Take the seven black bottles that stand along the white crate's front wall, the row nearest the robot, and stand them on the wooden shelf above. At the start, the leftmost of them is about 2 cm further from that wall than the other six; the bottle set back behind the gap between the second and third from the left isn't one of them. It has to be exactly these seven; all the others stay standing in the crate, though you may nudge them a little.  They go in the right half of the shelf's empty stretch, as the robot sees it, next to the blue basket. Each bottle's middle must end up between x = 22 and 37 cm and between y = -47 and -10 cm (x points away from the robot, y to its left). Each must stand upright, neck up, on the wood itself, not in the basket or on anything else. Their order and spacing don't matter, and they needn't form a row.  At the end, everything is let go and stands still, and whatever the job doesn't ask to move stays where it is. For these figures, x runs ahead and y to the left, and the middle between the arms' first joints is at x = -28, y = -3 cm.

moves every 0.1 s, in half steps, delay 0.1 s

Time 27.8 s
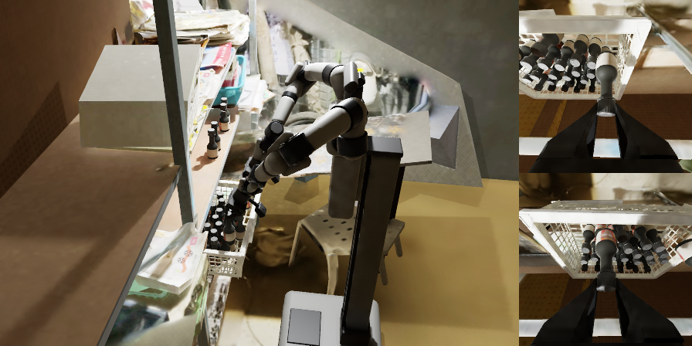C534 R481785657456589505487499401026e546693719 L466784605452587508485500401026e522680547

R485380593503504508490 L505386576
R484388601503502508490 L509398590
R489396607501502508490 L512410597
R487396609501502508490 L515414605
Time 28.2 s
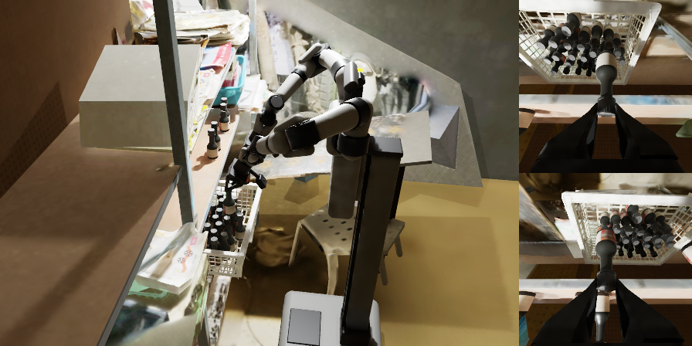C534 R480764678454589506487500401026e564678722 L467761625450586508486501401026e524670552

R490398613503502508490 L517416605
R490396613503504508490 L517416603
R485400609501502508490 L511418604
R479404608501502508490 L503422603
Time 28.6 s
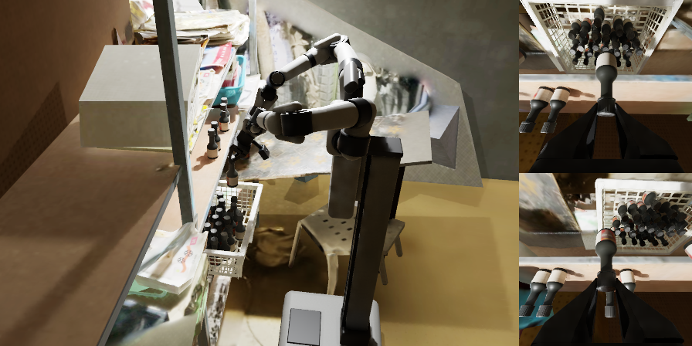C534 R480749697453588506486499401026e575672721 L469746644451587509485501401026e520667561

R462422602503502508490 L477442594
R449438594503502508490 L460460591
R431470566 L441492565
R421494540 L434516546
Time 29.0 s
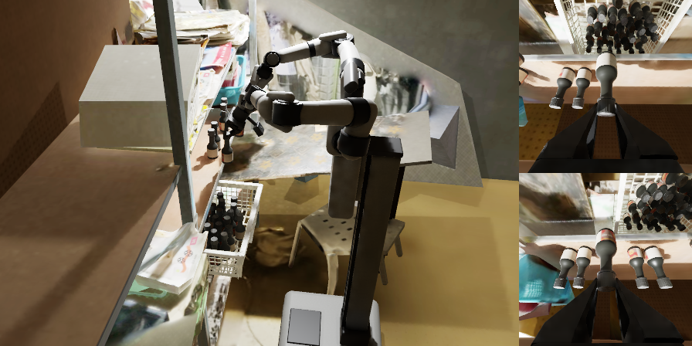C534 R471737717449585509483500401026e574671721 L460736661449586509486501401026e514667573

R428518516 L437528527
R431516512 L438524521
R442512504 L454522519e477536525
R450512501 L462520516
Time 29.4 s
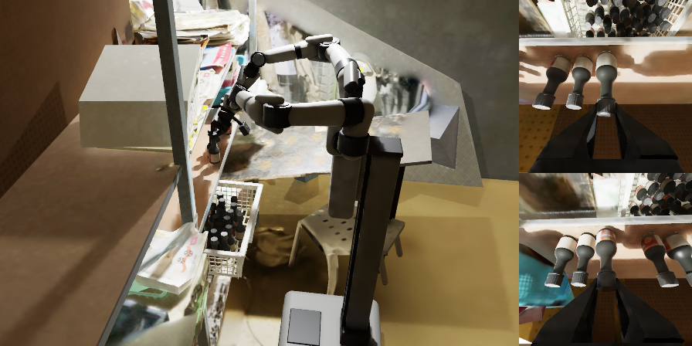C534 R459742722450586509484501401026e563674722 L447740665450586507486500401026e508674581

R469512494 L480528505
R481510497 L492526503
R491504495 L498512502
R493504497 L500506502
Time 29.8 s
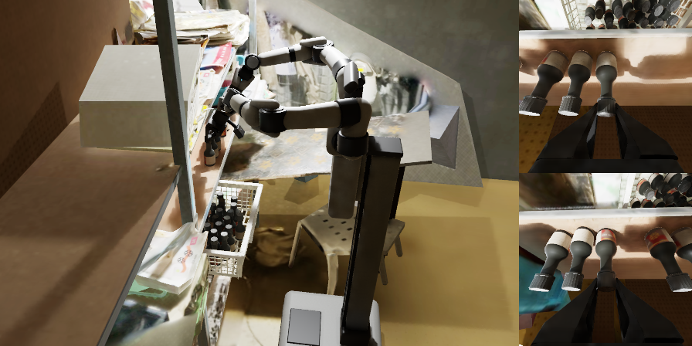C534 R455744722449586508485500401026e558676721 L445745666451587507485500401026e506677583

R495502497
R495502497
R495502497
R495502497
R495502497
R495502497
R495502497500498500514 L500502498500500500514
R495502495500498500514 L500502498498500500514
R497502496500500500513 L500502498498500500513
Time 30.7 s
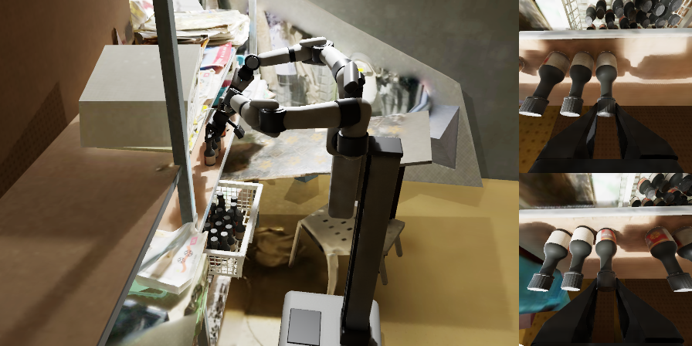C534 R455745721450586508485500401037e558677721 L445745665451587507486500401037e506678583

R495494497 L500496502
R496492499 L501496504
R498492498 L502496502
R498496498
